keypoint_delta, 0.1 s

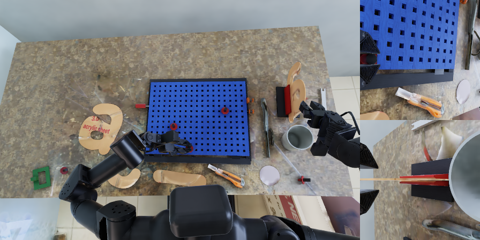R 462 912 325, 6 70 71, -100 0 8, 30. L -56 1034 167, 70 72 -4, 0 -5 -100, 15. Camera 1127, -9 95 28, 100 9 0

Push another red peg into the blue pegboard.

R500500500495501500504500500 L530515497504497517505494488
